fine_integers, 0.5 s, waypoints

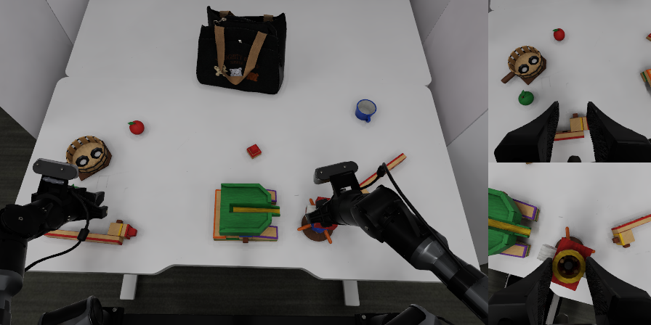R 239 -189 151, 33 10 -94, 28 -96 0, 42. L 241 321 180, 57 -11 -81, -19 -98 0, 35. Camera -3 -9 848, 44 1 -90, 3 -100 0
23920,-18934,15065,-30095,-4352,-5405,4151,24135,32135,18022,29238,-2843,9429,3481

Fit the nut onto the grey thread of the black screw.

24106,-19036,14673,-30190,-4284,-5366,0,24144,32142,18030,29240,-2847,9435,3578
